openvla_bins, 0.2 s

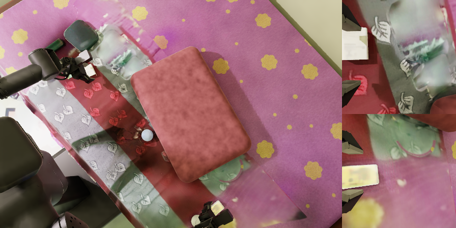R 205 454 1249, 39 -14 91, 55 83 -11, 64. L -426 -216 1390, 36 1 93, 42 89 -18, 84. Camera 1368, 0 -20 -98

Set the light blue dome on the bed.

123 116 123 152 124 163 59 158 162 116 129 134 143 204
